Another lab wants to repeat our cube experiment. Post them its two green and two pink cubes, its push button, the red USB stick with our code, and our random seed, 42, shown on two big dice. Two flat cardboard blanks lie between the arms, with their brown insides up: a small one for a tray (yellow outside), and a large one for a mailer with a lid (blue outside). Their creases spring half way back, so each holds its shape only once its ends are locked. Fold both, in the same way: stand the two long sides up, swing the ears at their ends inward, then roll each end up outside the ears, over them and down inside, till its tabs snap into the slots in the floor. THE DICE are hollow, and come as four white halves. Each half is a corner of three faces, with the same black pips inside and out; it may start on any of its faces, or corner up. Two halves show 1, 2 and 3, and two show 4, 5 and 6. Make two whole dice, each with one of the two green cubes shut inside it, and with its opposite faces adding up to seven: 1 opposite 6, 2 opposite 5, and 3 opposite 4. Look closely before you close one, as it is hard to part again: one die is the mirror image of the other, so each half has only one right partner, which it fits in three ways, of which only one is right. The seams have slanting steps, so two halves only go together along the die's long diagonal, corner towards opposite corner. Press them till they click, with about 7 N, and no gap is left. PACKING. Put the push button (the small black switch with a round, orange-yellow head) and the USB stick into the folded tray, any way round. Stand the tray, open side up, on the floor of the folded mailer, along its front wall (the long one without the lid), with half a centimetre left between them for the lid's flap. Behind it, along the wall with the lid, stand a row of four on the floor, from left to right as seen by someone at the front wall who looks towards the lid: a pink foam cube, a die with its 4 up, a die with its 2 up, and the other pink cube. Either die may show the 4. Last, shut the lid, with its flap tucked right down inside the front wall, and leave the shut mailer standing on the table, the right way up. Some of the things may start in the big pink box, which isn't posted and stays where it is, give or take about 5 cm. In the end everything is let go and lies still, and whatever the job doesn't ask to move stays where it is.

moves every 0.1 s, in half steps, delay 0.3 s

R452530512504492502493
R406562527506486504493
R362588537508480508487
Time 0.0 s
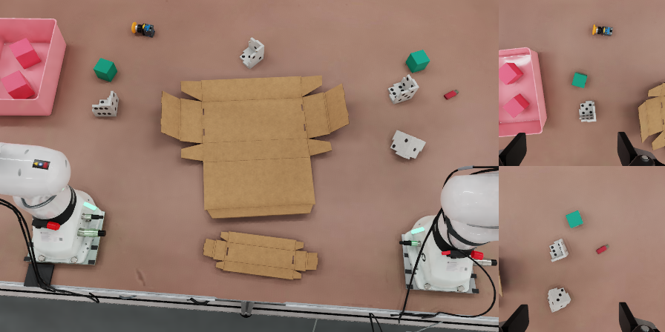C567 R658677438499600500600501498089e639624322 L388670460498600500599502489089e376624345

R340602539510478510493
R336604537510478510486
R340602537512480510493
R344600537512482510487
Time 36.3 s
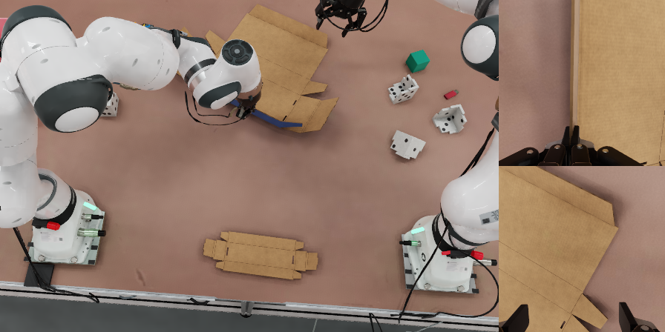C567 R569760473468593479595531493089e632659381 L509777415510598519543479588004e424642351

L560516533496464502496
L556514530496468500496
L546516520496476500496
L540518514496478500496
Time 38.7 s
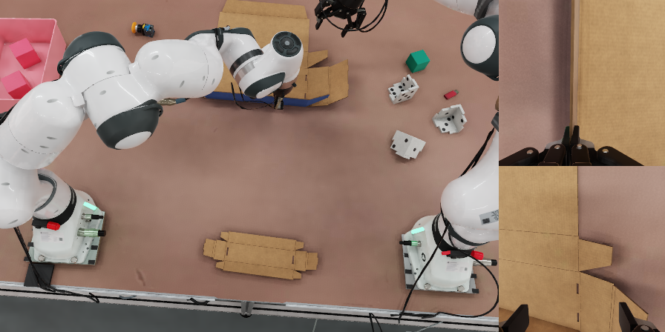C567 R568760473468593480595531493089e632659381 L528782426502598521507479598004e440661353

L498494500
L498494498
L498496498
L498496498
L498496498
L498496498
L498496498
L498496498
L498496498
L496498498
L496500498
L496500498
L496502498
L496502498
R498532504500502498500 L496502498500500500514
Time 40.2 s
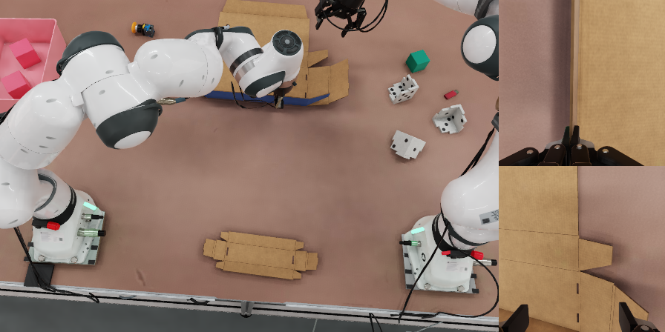C567 R568760473468593480595531493089e633659381 L528781426502598521507479598004e440660353

R494564508500504498500 L496504498500500500511
R492584512500506500500 L498504498500500500526
R490596516498506498500 L498506498500500500517
R494572516 L500498492500500500519
R496546516 L502492484500500498508
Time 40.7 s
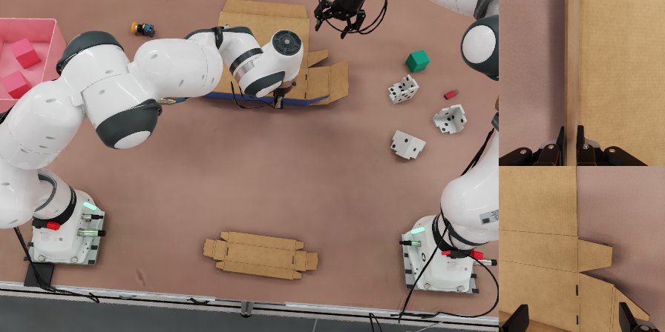C567 R568761473468593480595531493089e633660381 L528781426502598521508479598013e440660353

R496520518 L502486476500500498510
R498504520 L502482472500500498505
R498500518 L482460490500512500500e478466484
R498504516 L464440510498524502500e462450496
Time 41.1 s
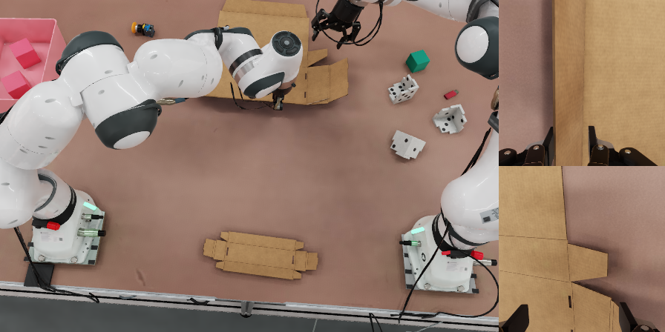C567 R567773473466592479594532490089e633665384 L527782425501598520508480598035e440659353

R498506512 L446454528496550502486
R498508506 L434476537492570504486
R500506502 L430502541490582502477
R502504500 L436518541490588500490
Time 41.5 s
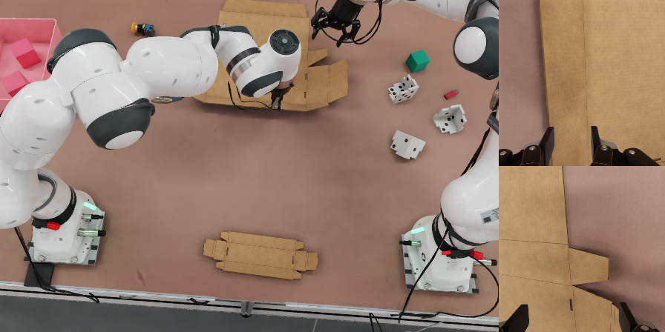C567 R567773474467592481594531490089e632665384 L525777424502598520517480596040e437656352

L444524538492590496482
L448522536492590494490
L450518534494590494484
L450516536496590492492
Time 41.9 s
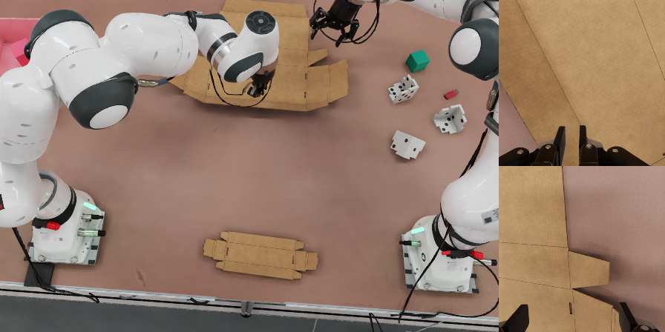C567 R567774475468593480595530490089e631666385 L514776430506599514557485581017e430650359

L452514538498590490492
L452514538498590488500
L452514538500590486500
L452514540502588484500
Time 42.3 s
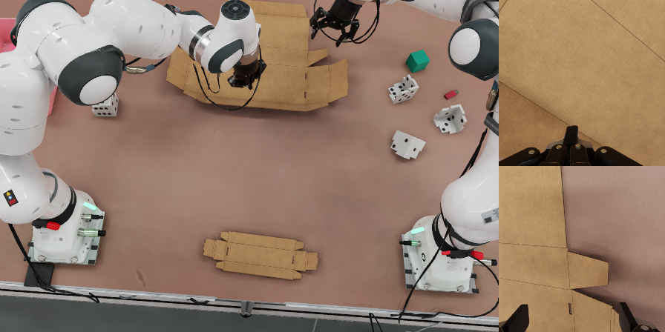C567 R567774475468593480595530490089e631667385 L504780437512599507588487545001e423649368

L472508528502560486500
L490502518500532490500
L508500506500510494500
L518498500
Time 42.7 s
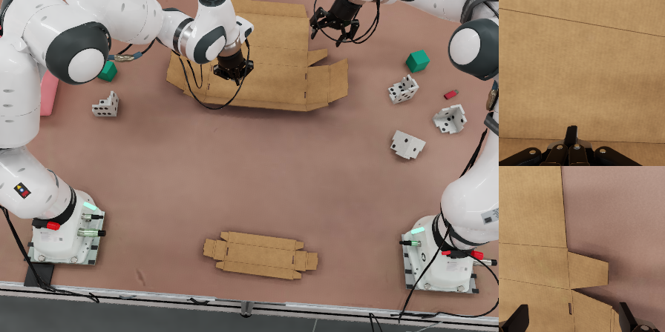C567 R567774475468593480595530490089e631667385 L495782442517599499598483499000e416648376

L518498500
L514498504
L510498508
L508500508
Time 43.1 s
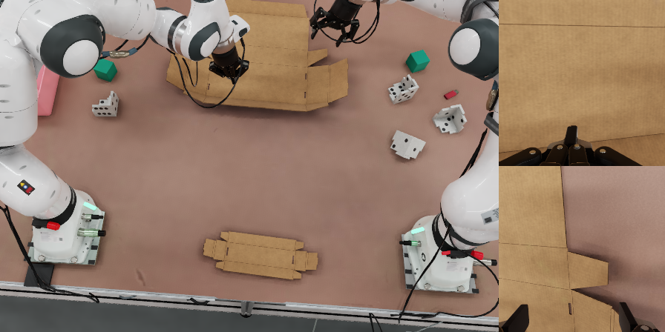C567 R567774475468593480595530490089e631667385 L493783443519598497598481489000e413648379

L506500508
L504502506
L504502506
L504502506
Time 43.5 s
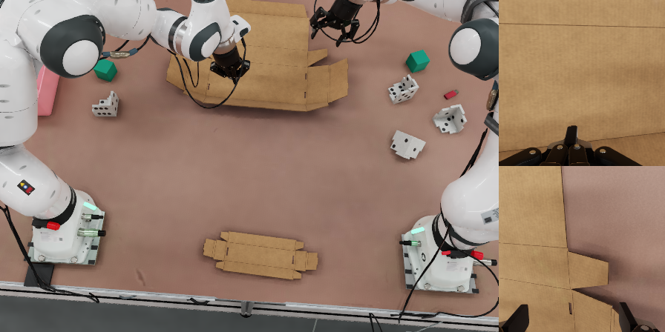C567 R567774475468593480595531490089e631667385 L494782443520598498597480489000e413648378

L504502504
L504504502
L502504502
L502506500
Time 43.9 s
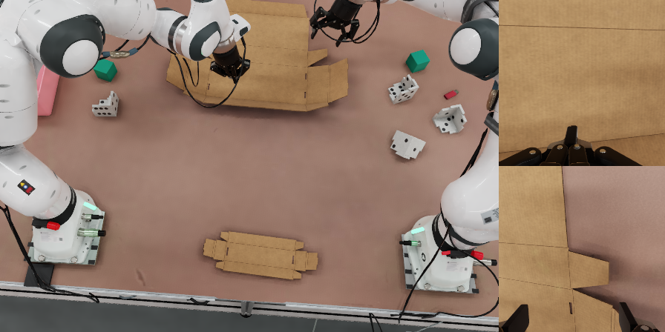C567 R567773475468593480595531490089e631667385 L495782444520598498597480490000e413648379

L502506500
L502504500
hold
hold
hold
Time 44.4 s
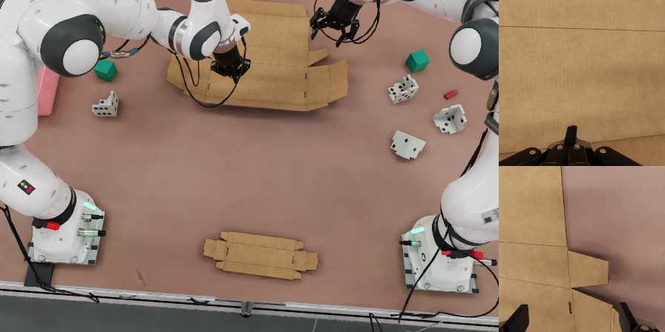C567 R567774475468593480595530490089e631666385 L495782444521598498597479490000e413649379

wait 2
R498528504494498502500 L494530496
R494554508486494502500 L490558496
R494556510486494502500 L492562496
R488578522482492504500 L494554498
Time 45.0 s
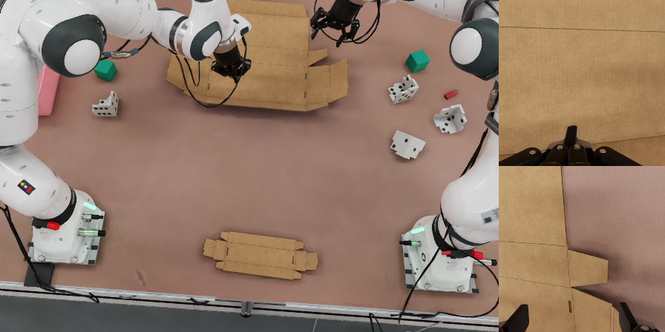C567 R567773475468593480595530490089e631667385 L495783444521598498597479490000e413649380

R482590530482492506500 L496538500
R480580532486492504500 L500518502
R480574532492494504500 L500510502
R482566530 L500510502
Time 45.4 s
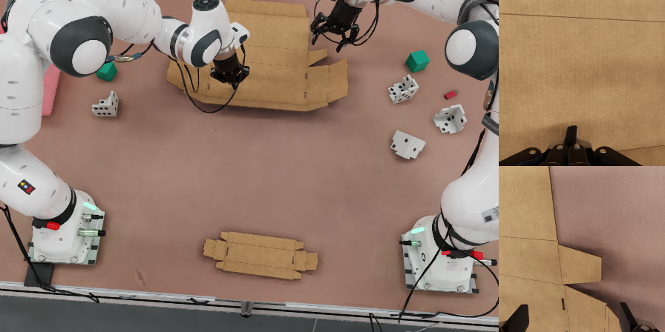C567 R568779472468590471595530489089e631672388 L494791443519598496598480491000e415652382

R474546524500496496500 L498516502
R466530522502496490500 L498520500
R468518518502496490500 L498518500
R468512518500498484500 L498518500
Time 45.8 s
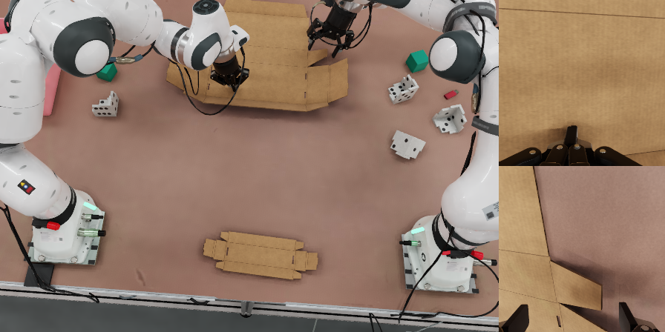C567 R566787474467588466594532489089e628684392 L494793443519598496598480491000e416654382

R474510516498502478500 L496518500
R482512518500504480500 L496518500
R480516518500504478500 L496518500
R478516516500504474500 L496518500
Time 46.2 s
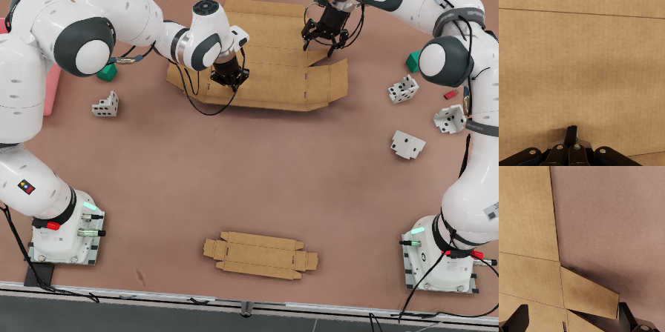C567 R562787475471589465596528492089e624689392 L494793443520598497598480491000e416654383

R478516514498502474500 L496518498
R474516512506504470500 L496518498
R476522512508504478500 L496518498
R482524510508504486500 L496518498
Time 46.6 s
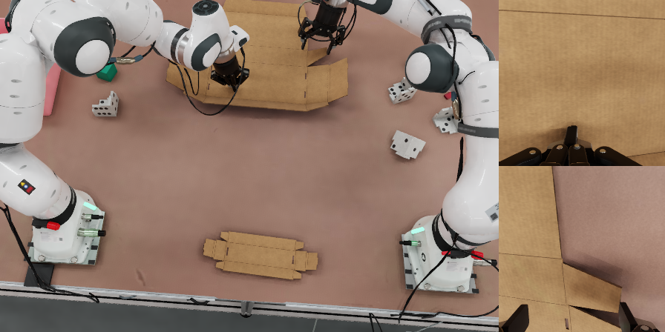C567 R561786475480591463598518491089e618694392 L494793443520598497598480491000e416654383

R490520508504504492500 L496518498
R498516506502504494500 L496518498
R500514504502504494500 L496518498
R496514502 L496518498
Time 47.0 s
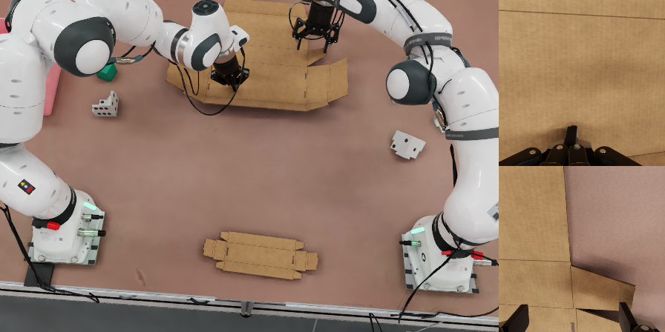C567 R558786476488593465599509491089e611704391 L494793443520598497597480491000e416654383

R492512506 L496518498
R490504512 L496518498
R494490516506502500500 L496518498
R498480518506500502500 L496518498
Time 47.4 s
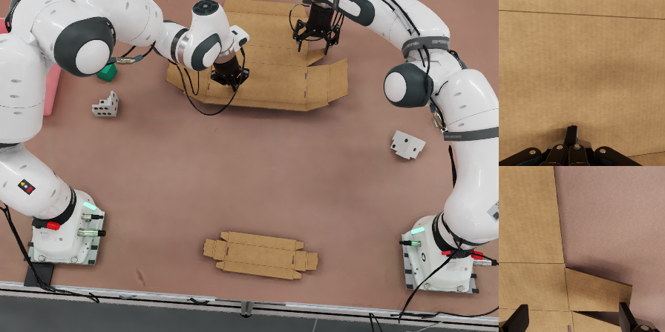C567 R559788475490593464599507490089e610707391 L494793443520598497597480491000e416654383

R502478516 L496518496
R504484510 L496518498
R504494504 L494518498
L494518496
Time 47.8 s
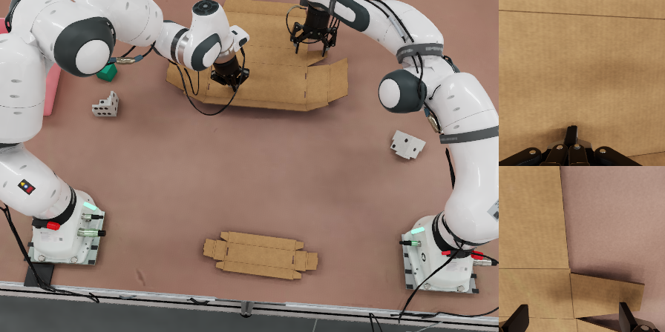C567 R558790475491593465599506490089e609710390 L494793443520598497597480491000e416654383

R502502496 L494518496
R502502496 L494518496
R502502496 L494518496
R502502496 L494518496
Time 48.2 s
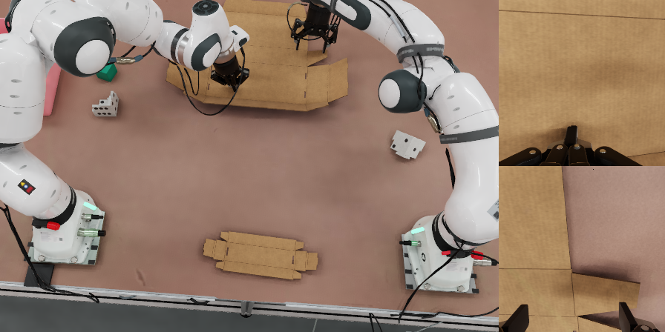C567 R558788477490594467599507489089e609710390 L494793443520598497597480491000e416654383

R502502496 L494518496
L494518496
L494518496
R498496500 L494518496
R498494502 L494518496
R498494502 L494518496
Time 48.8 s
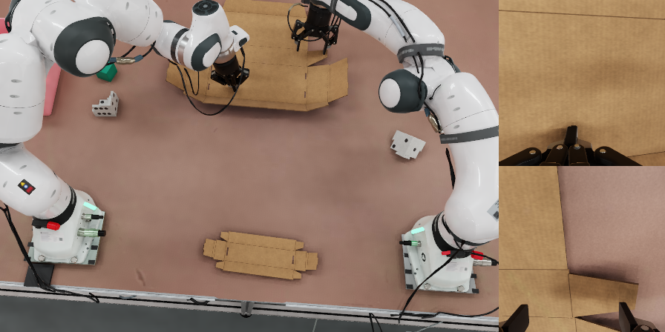C567 R559789476490594466599506489089e609710390 L494793443520598497597480491000e416654383

R498494502 L494518496
R498496502 L494518496
L494518496
L494518496
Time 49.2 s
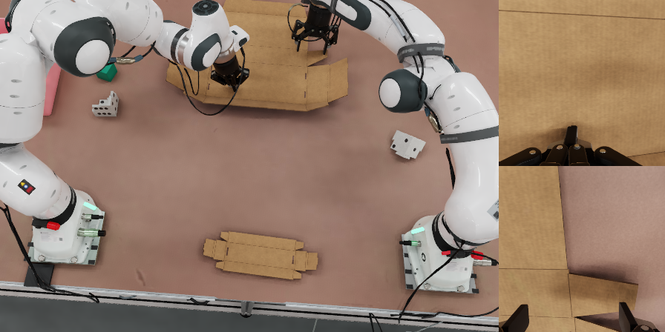C567 R559789476490594466599507490089e609710390 L494793443520598497597480491000e416654383

L494518496
L494518496
L494518496
L494518496
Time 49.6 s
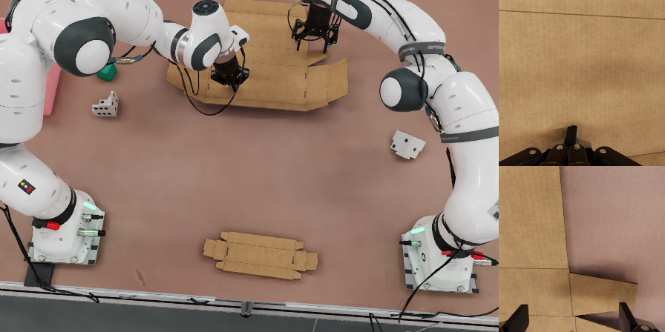C567 R559788477490594466599507490089e609709390 L494793443520598497597480491000e416654383

L494518496
R492498504506502496500 L494518496
R494496502514502492500 L494518496
R490492502526502482500e510336490 L494518496
R496492494522502480500e510340490 L494518496
R508486480514504480500e510360488 L494518496
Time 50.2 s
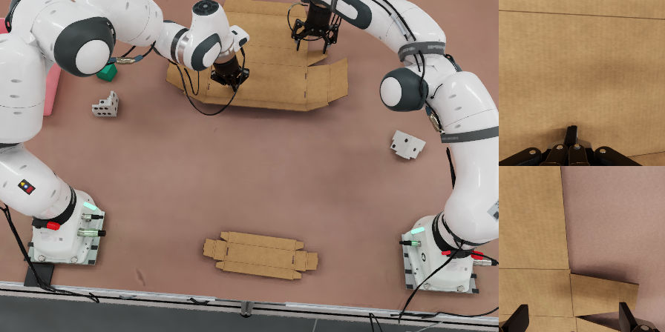C567 R558788477490594467599507490089e609709390 L494793443520598497597480491000e416654383

R522484474506504484500 L494518496
R530488480500506488500 L494518496
R530498494500508490500 L494518496
R524504502502508492500 L494518496
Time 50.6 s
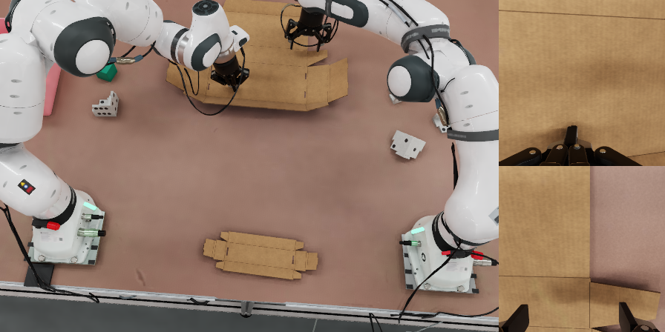C567 R553789479493597477600506492089e609697390 L494793443520598497597480491000e416654383

R516508506502508494500 L494518496
R510504504502506494500 L494518496
R504498502 L494518496
R500496504 L494518496
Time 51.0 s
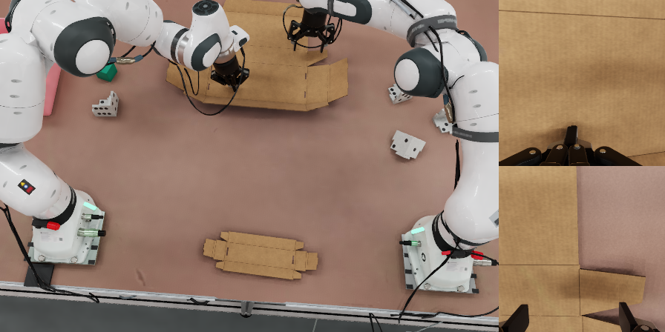C567 R556787477496597476600502492089e611689389 L494793443520598497597480491000e416654383

R496494502 L494518496
R496496502 L494518496
L494518496
L494518496
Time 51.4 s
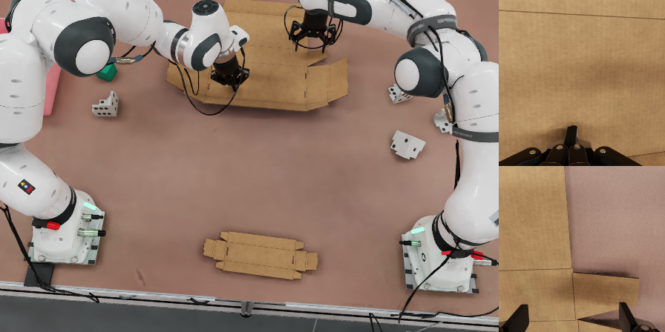C567 R557788477497597477599501489089e611689389 L494793443520598497597480491000e416654383

L494518496
R500500502500500500460 L494518496
R500500502500500500460 L494518496
R500500502500500500460 L494518496
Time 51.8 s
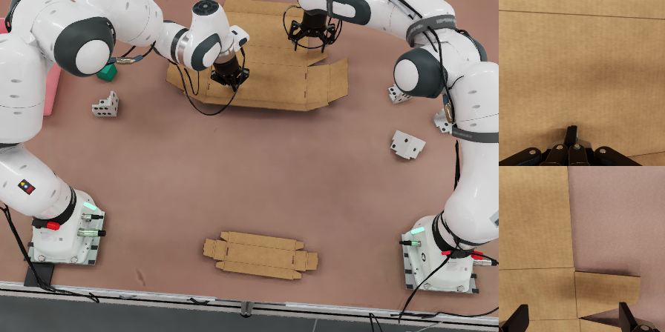C567 R557787477498597477599500490089e610688389 L494793443520598497597480491000e416654383

R500500500500500500460 L494518496
R500500500500500502460 L494518496
R500500500500500502460 L494518496
R500500500500500502471 L494518496
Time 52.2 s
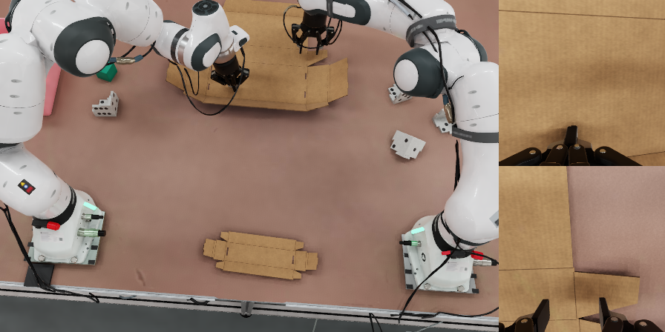C567 R557787477498597478599500490049e610688389 L494793443520598497597480491000e416654383

R500500500500500502487 L494518496
R500500500500500502495 L494518496
L494518496
L494518496
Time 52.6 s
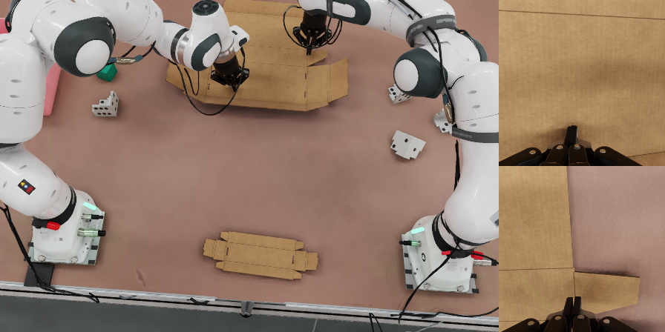C567 R557787477498597478599500490005e610688389 L494793443520598497597480491000e416654383

L494518496
L494518496
L494518496
R498500498 L494518496
R496502496 L494518496
R498502496 L494518496
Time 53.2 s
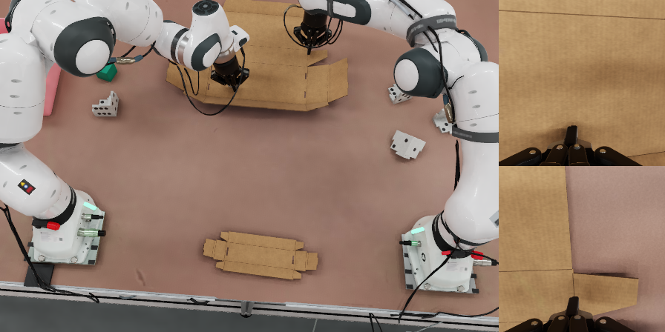C567 R557787477498597478599500489000e611688389 L494793443520598497597480491000e416654383

R498500496 L494518496
R498500496 L494518496
R498498498 L494518496
L494518496
L494518496
L494518496
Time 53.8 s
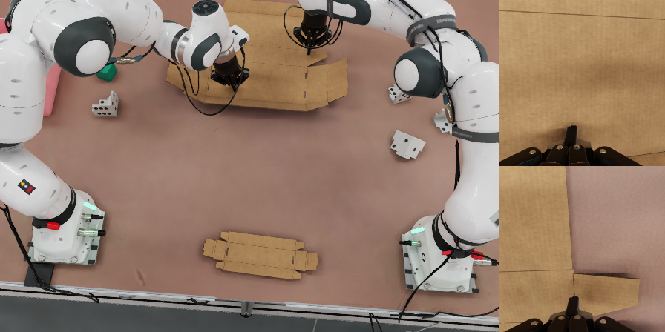C567 R557787477498597478599500489000e611688389 L494793443520598497597480491000e416654383

L494518496
L494518496
L494518496
R510490502506500518540 L494518496
R520478506514500538540 L494518496
R534470502518502554540 L494518496
R552462490519502560540 L494518496
R556466478519504560540 L494518496
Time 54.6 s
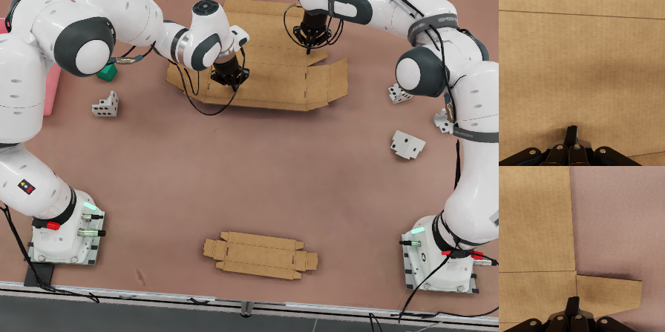C567 R557787478496598479599502490002e611688389 L494793443520598497597480491000e416654383

R550478472519504560540 L494518496
R536500474516504554534 L494518496
R526516478512506546521 L494518496
R510528488508504530508 L494518496
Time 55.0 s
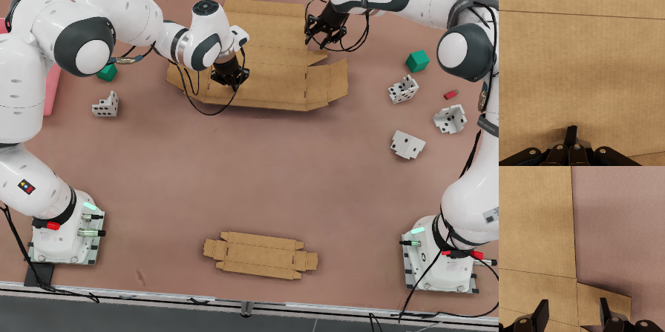C567 R561783482466593490594533491055e628673388 L494793443520598497597480491000e416654383

R496534500504504518500 L494518496
R484526510502504510500 L494518496
R478518516502504508500 L494518496
R482512520502504506500 L494518496
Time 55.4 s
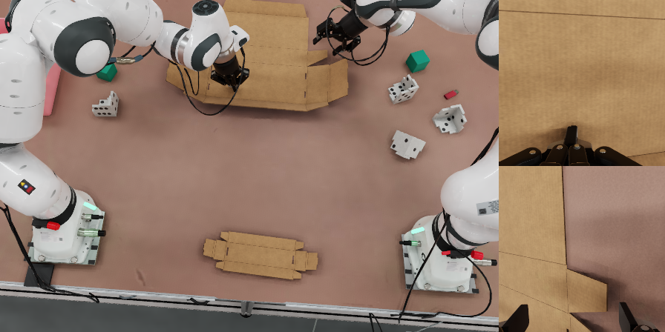C567 R568784477444583497583556493089e644668386 L494793443520598497597480491000e416654383

R488510520502504506500 L494518496
R490510520502504506500 L494518496
R492510520502504506500 L494518496
R492510518 L494518496
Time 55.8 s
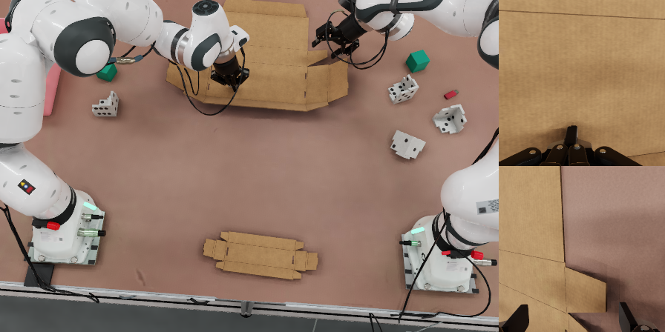C567 R566786476443582497582557493089e646669386 L494793443520598497597480491000e416654383

R492508516 L494518496
R494504514 L494518496
R496500512 L494518496
R496498508 L494518496
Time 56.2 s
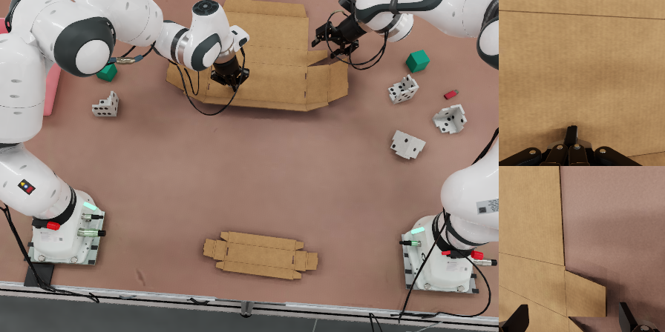C567 R566787477441581499581558492089e646670387 L494793443520598497597480491000e416654383

R498496502 L494518496
L494518496
R500498496 L494518496
R502500496 L494518496
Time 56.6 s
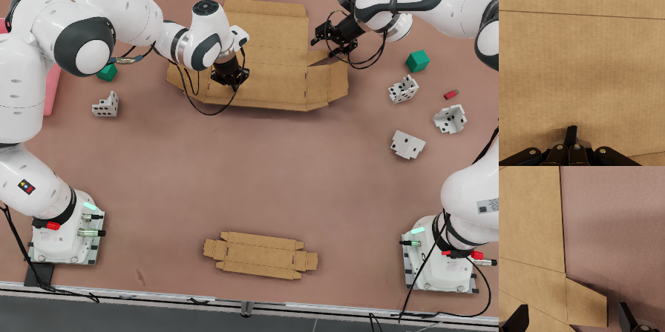C567 R566787479440580499580559492089e646671388 L494793443520598497597480491000e416654383

R504500496 L494518496
R504500496 L494518496
R504500496 L494518496
R504500496 L494518496
R504500496 L494518496
R504500496 L494518496
R504498498 L494518496
R504498498 L494518496
R504498498 L494518496
R504498498 L494518496
R498502496498498498500 L494518496
R490504494 L494518496
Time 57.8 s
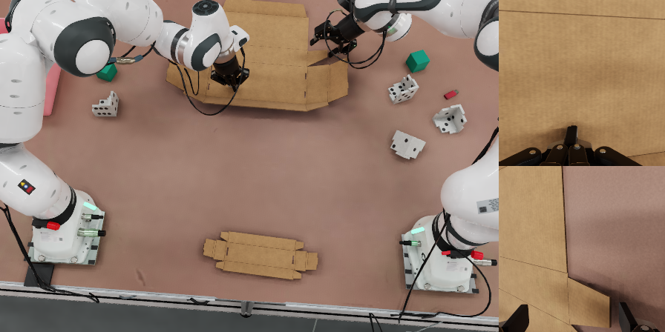C567 R565787479440580499580560492089e645672388 L494793443520598497597480491000e416654383

R484504496 L494518496
R478504502 L494518496
R476504504 L494518496
R476502506 L494518496
R478504508500502494500 L494518496
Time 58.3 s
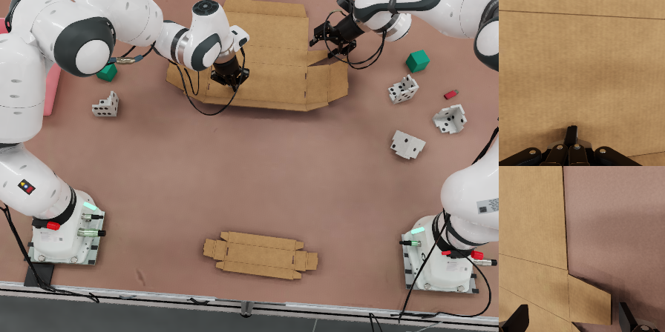C567 R564787478440580498580560492089e645672388 L494793443520598497597480491000e416654383

R480504510500504492500 L494518496
R480504510498504490500 L494518496
R482502510498504486500 L494518496
R482502508494502476500 L494518496
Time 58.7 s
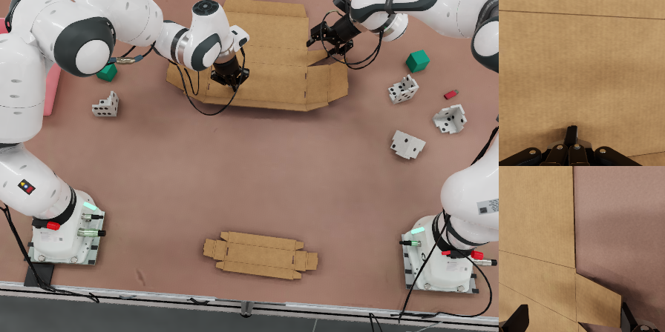C567 R561787477440580497580559494089e643672388 L494793443520598497597480491000e416654383

R484500506490500466500 L494518496
R488498504486498454500 L494518496
R488494504486498446500 L494518496
R492492506488498448500 L494518496
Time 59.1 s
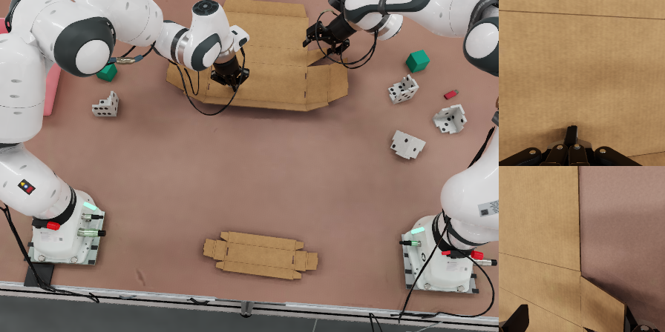C567 R559788477444583496583556493089e639672388 L494793443520598497597480491000e416654383

R496496510492500454500 L494518496
R502500510494502458500 L494518496
R508506512494502460500 L494518496
R510512516494504462500 L494518496
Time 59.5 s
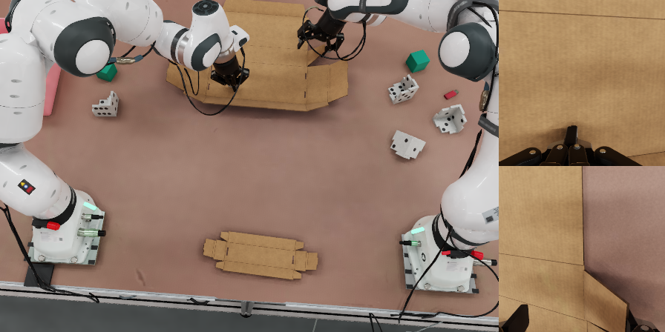C567 R557787476461591487592538492089e628672388 L494793443520598497597480491000e416654383

R506516520494504462500 L494518496
R504522524494504460500 L494518496
R502524526492504460500 L494518496
R500524528498504468500 L494518496
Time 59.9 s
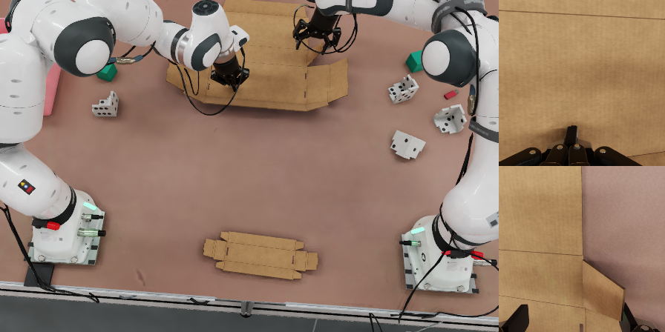C567 R556784474478596482597521493089e620674387 L494793443520598497597480491000e416654383

R500526532502506478500 L494518496
R502526530506506486500 L494518496
R506520526506506490500 L494518496
R510516522506506490500 L494518496
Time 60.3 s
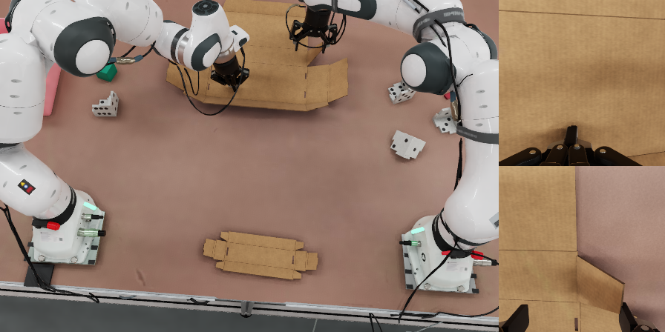C567 R556784474494596474600505493089e612683388 L494793443520598497597480491000e416654383

R508512518506506490500 L494518496
R504510514504504492500 L494518496
R500508508504502494500 L494518496
R498506504 L494518496
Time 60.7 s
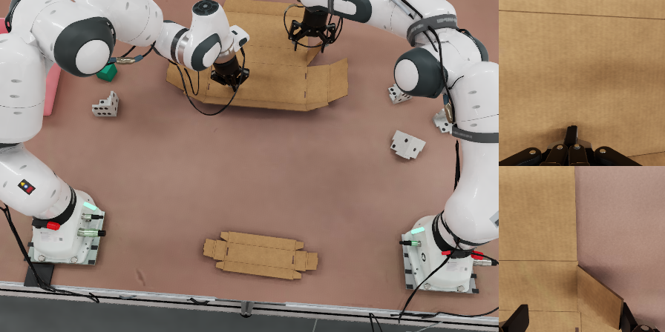C567 R557786476496597475600502492089e610688389 L494793443520598497597480491000e416654383

L494518496
L494518496
L494518496
L494518496
